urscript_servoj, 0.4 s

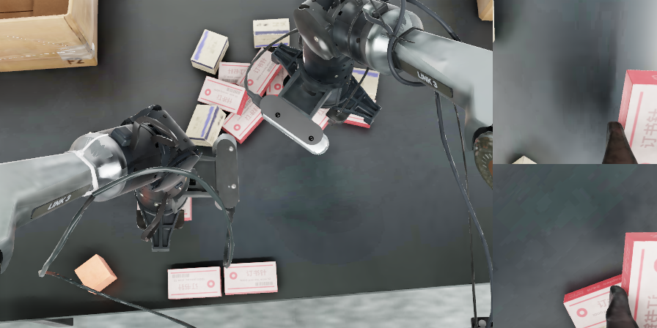R joints 35 118 -79 -1 55 -105, 319 -78 84, 0 -1 -100, 65 76 -1, 38. L joints -42 104 -48 9 44 38, 202 131 64, 0 16 -99, -100 -2 -1, 38. Camera -3 -1 853, 31 3 -95, -3 -100 -4
servoj([0.6036, 2.0621, -1.3814, -0.0162, 0.9648, -1.8350]) # right
rq_move(158) # right
servoj([-0.7402, 1.8151, -0.8463, 0.1485, 0.7762, 0.6646]) # left
rq_move(158) # left

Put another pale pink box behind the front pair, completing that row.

servoj([0.5959, 2.0603, -1.3709, -0.0133, 0.9441, -1.7825]) # right
rq_move(174) # right
servoj([-0.9227, 1.8303, -0.8296, 0.1110, 0.7660, 0.4820]) # left
rq_move(177) # left
